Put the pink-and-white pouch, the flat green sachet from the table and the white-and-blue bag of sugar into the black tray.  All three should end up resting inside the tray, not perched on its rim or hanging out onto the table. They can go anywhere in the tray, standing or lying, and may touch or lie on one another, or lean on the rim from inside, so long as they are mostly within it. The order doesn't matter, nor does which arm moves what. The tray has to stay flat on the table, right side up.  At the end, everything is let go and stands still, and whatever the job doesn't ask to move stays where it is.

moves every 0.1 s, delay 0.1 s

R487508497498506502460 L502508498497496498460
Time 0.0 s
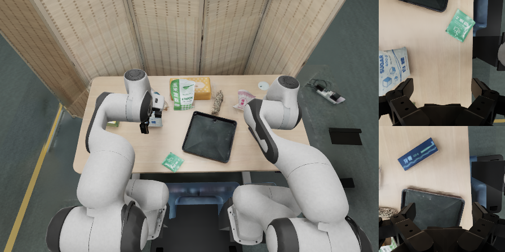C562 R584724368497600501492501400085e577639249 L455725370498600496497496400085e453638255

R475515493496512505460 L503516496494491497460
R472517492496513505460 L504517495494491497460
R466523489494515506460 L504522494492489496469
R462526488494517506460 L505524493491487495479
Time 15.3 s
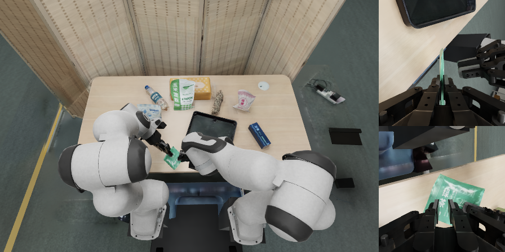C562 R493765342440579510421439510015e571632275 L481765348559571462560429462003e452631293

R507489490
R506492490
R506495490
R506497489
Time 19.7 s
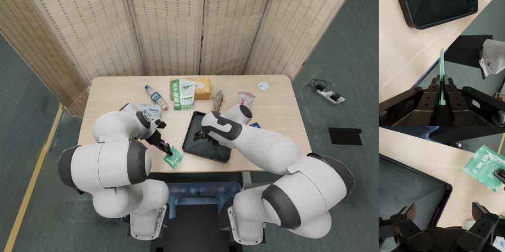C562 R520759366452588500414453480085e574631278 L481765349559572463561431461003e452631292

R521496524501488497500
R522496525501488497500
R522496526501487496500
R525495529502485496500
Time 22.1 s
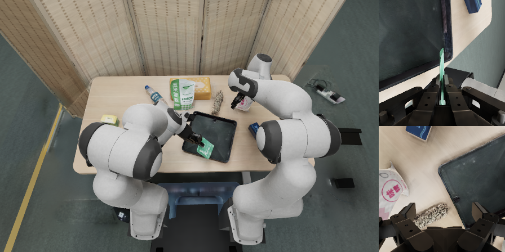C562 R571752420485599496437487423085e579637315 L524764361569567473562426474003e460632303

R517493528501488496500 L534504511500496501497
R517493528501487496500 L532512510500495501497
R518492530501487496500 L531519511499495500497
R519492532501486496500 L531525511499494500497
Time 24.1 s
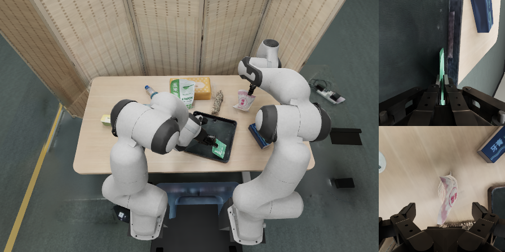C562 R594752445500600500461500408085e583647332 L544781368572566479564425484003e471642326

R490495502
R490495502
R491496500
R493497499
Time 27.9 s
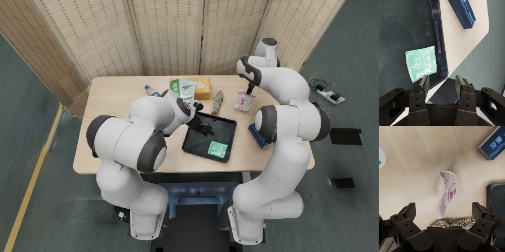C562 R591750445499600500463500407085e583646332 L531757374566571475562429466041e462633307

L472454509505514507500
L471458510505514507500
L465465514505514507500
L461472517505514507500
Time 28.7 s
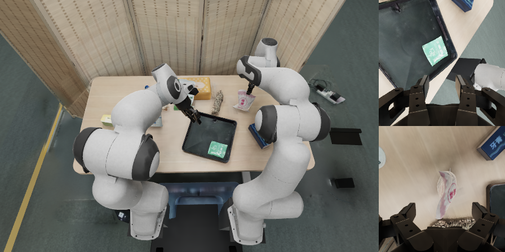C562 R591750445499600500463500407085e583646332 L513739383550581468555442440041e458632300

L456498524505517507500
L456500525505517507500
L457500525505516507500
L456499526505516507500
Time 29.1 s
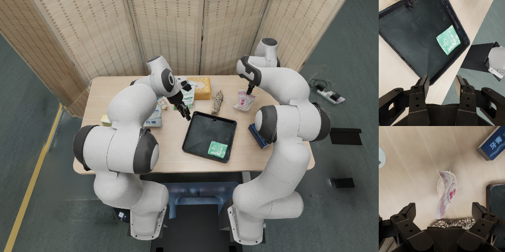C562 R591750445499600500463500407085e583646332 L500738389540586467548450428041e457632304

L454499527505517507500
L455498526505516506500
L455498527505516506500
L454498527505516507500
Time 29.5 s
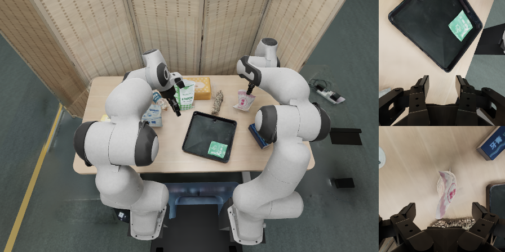C562 R591750445499600500463500407085e583646332 L487739396531590468538457418041e456633308

L455498526505516507500
L455498526505516507500
L454498526505517507500
L455497526505516507500
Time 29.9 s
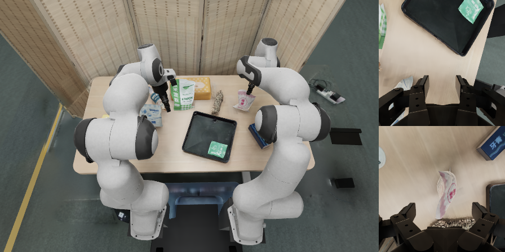C562 R591750445499600500463500407085e583646332 L475739404521593470527465410041e455634312

R500511500 L454498527506516507500
R500522500 L455499527506515507500
R500530500 L457501527506515507500
R500528503 L467501522505511506500
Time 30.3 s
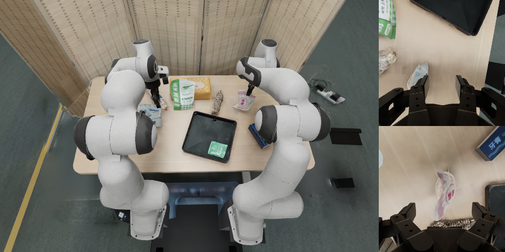C562 R591753444499600499463499407085e583647332 L462739410512595473513471405041e454635315

R501529505 L473504518504509506500
R501527507 L478506515504507505500
R501526507 L480507514503506505500
R501524507 L481507512503505504500
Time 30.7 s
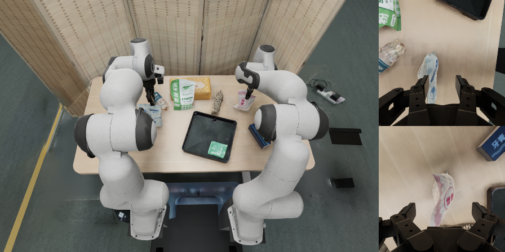C562 R591760443499600499463499407085e583648334 L455741414507597475505475403041e453636317

R500521507 L482506511503504504500
R500518508 L484504510503504504500
R500516508 L485503509503503504500
R500515508 L486502509502503504500
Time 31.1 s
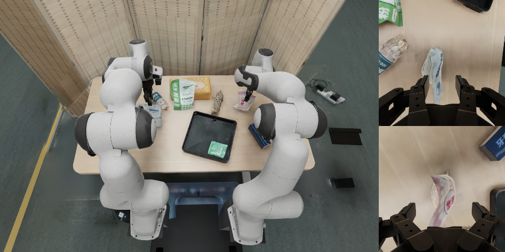C562 R591765443499600499463499407085e583649336 L452743416505597477502477403041e453637319

R500515507 L486502508502503504500
R500514507 L487502508502503504500
R501511507 L489501507502502504500
R501509508 L491500506502501503500
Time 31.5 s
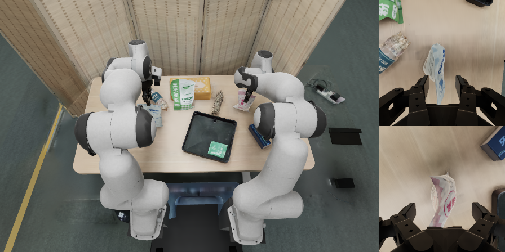C562 R591767443499600499463499407085e584650337 L450744417503597477499477403041e453637320

R501507508 L492499506502501503500
R500506508 L492498505502501503500
R500506508 L493498505502500503500
R500506508 L493498504501500503500
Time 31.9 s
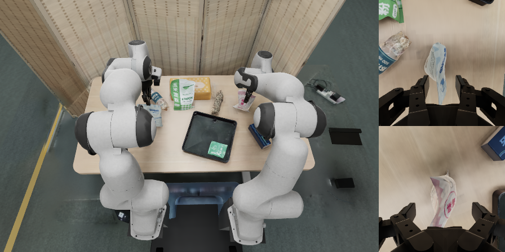C562 R591768443499600499463499407085e584650337 L449744417503598478499478402041e453637320

R500505507 L494498503
R500504505 L497498502
R500502504 L499499502
R500500504
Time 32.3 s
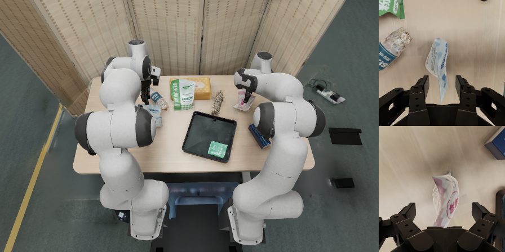C562 R591769444499600500463500407085e584651338 L447744418501598479499479402041e453637320

R500498503
R501498503
R501499501
hold
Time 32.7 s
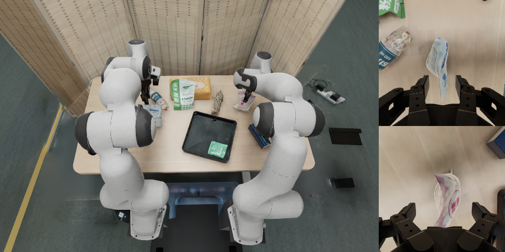C562 R591769445499600501463501407085e583651338 L447744418500598479499479402041e453637320

hold
hold
hold
hold
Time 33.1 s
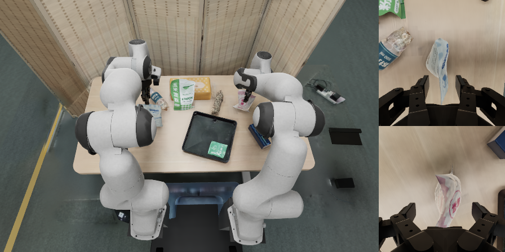C562 R591769445499600501463500407085e583652338 L447744418500598479499479402041e453637320

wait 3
R500499499499500500460 L500499499500500500540
R500499499499500500460 L500499499500500500540
R500499499499500500460 L500499499500500500540
R500500500500500500460 L500499499500500500531
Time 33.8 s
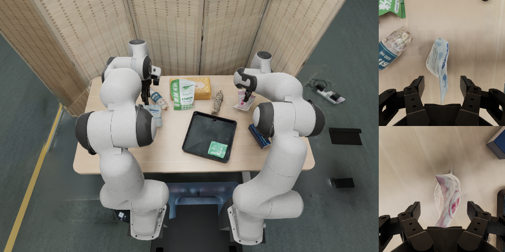C562 R591769445499600500463500407066e583652338 L447744418500598479500479402058e453637320

R500500500500500500460 L500499499500500500522
R500500500500500500460 L500499499500500500512
R500500500500500500460
R500500500500500500467
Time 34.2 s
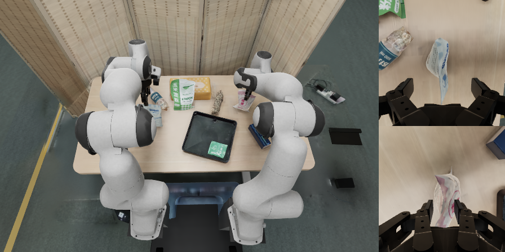C562 R591769445499600500463500407030e583652338 L447744418500598479500479402085e453637320

R500500500500500500472
R500500500500500500472
R500500500500500500472
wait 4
R500485500 L500514496
R500473500 L500526494
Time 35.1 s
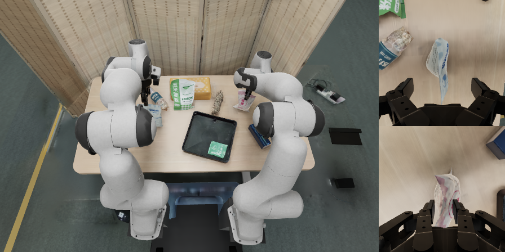C562 R591769445499600500463500407027e583651338 L447744418500598479500479402085e453637320

R500468500 L500531493
R500463500 L500535494
R499464498 L500534495
R499467497 L500531497
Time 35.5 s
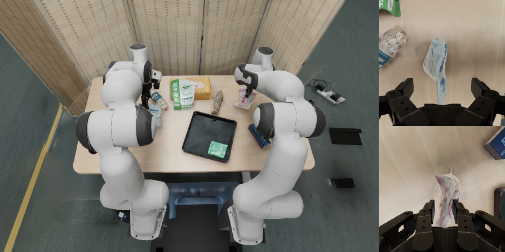C562 R591763445499600499463499407027e583650337 L447750416500597478499478403085e453637321

R499472497 L500527498
R499477497 L500523499
R499480497 L500519500
R499482497 L500518500
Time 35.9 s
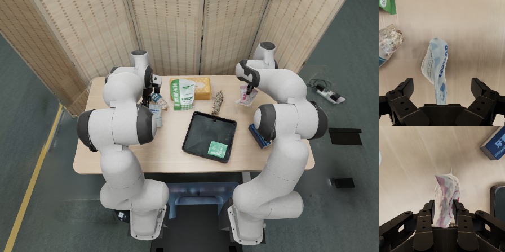C562 R592756446500600500463499407027e583648335 L447756414500597478499478403085e453638323

R498482497 L500517500
R498482497 L500517500
R498483497 L500516500
R498486496 L500514501
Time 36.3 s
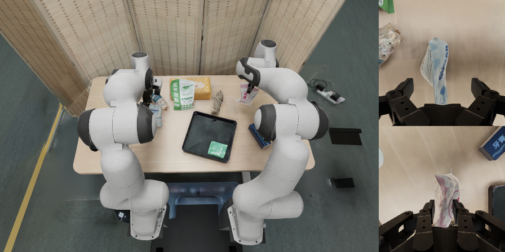C562 R592754446500600499463499407027e583648334 L447759414500597478499478403085e453638323

R498488496 L500511501
R498491496 L500509502
R498492497 L500508502
R498492497 L500508502
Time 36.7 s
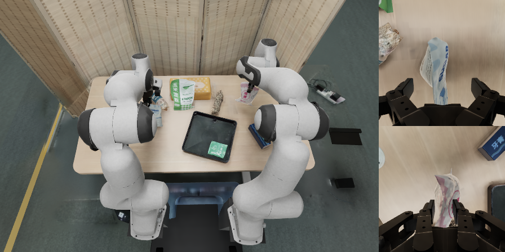C562 R592752446500600500463499407027e583647333 L447760414500597478499478403085e453639324

R498492497 L500508502
R498492497 L500507501
R498494497 L500505501
R498497497 L500503501
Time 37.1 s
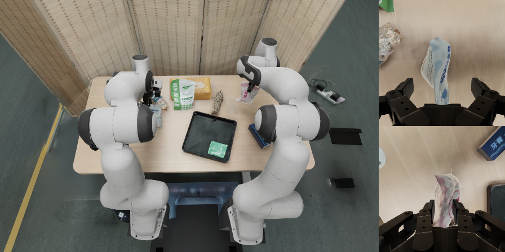C562 R592751445500600500463500407027e583647333 L447762414500598479499479402085e453639324

R498500497
R499503497
R499503497
R499502498
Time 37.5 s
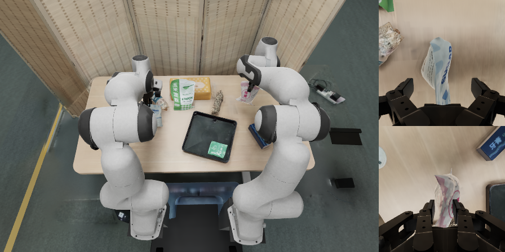C562 R591750445500600500463500407027e583646332 L447763414500598479499479402085e453639325

hold
hold
hold
hold
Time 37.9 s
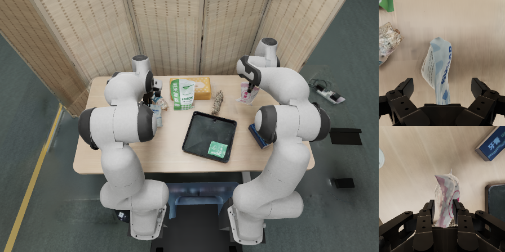C562 R591750444500600499463499407027e583646332 L447763414500598479499479402085e453639325

hold
R500501502
R500501502
R500501502
R500501502
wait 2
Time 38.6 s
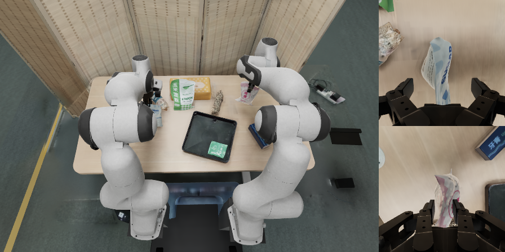C562 R591750445499600500463500407027e583646332 L447763414500598479499479402085e453639325

hold
hold
L500499499500500500460
L500499499500500500460
L500499499500500500460
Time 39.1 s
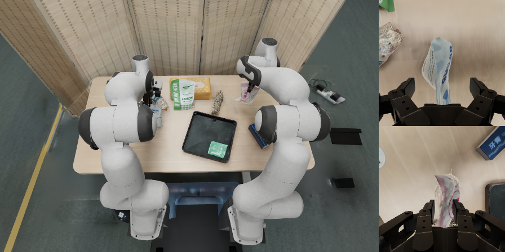C562 R591750445499600500463500407027e583646332 L447762414500598479499479402076e453639325

L500499499500500500460
L500499499500500500460
L500499499500500500460
L500500499500500500460
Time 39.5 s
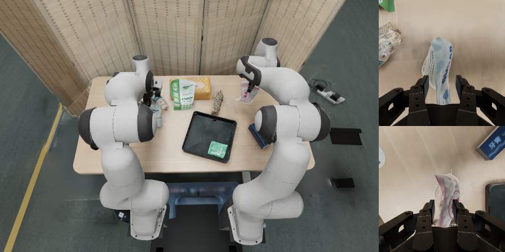C562 R591750445499600500463500407027e583646332 L447762414500598479499479402036e453639325

L500500499500500500469
L500500499500500500478
L500500499500500500482
L500500499500500500482
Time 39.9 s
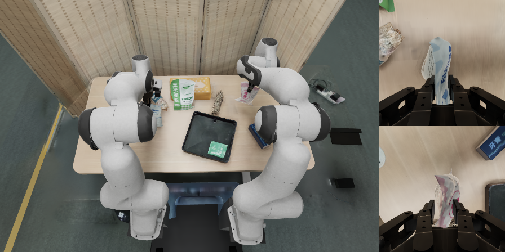C562 R591750445499600500463500407027e583646332 L447762414500598479500479402018e453639324

L500500499500500500482
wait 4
R490500490 L500487500
R480501479500499500490 L500473500
R476501475 L500468500
R470499466 L500457500
R467497460500499499490 L500450501
R465496456 L500446502
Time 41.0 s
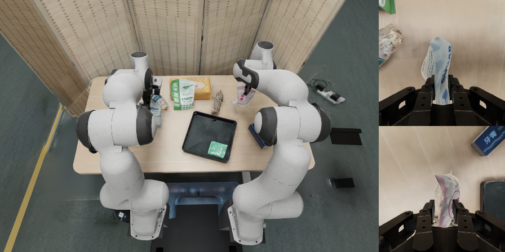C562 R585752440498600499466499406027e581644329 L447756414500598479500479402018e453637321

R473495463 L499458502
R474495462 L499472502
R473496461501501499490 L499486502
R469497458 L499494502
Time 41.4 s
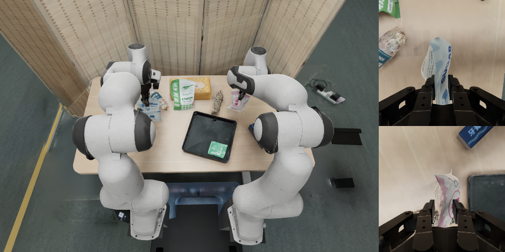C562 R576752431498600499468499405027e579640322 L447745414500598480500480402018e453635316

R476497465 L499496502
R474497463500501499490 L499496503
R473497462 L499497504
R469497459501501499490 L499498504
